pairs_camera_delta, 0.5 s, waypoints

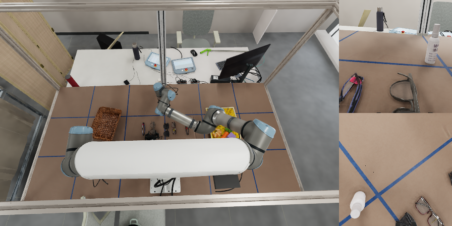R -36 -40 1591, 19 58 79, 82 35 -46, 19. L -171 187 1655, -5 -62 78, 100 -8 0, 64. Camera 1585, 1 -45 -89

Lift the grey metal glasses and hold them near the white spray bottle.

R: position x=-5 y=+0 z=+3 rotation rx=+1.1 ry=+0.8 rz=+0.3 grip=-1 | L: position x=-3 y=+4 z=+8 rotation rx=+0.2 ry=-0.1 rz=+0.0
